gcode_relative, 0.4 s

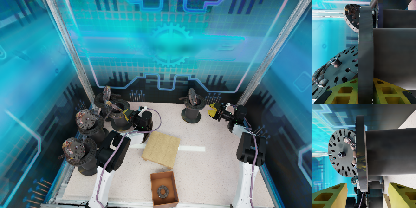R 611 -300 151, 51 86 -1, -4 1 -100, 43. L 504 255 192, 51 86 0, 1 0 -100, 13. Camera -59 43 895, 68 3 -73, 5 -100 1

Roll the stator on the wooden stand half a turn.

T1 G91 G1 X0.0 Y0.0 Z0.0 A0.0 B0.0 C0.0 S41.4
T2 G91 G1 X-0.6 Y0.1 Z0.2 A0.2 B0.3 C-0.1 S0.0
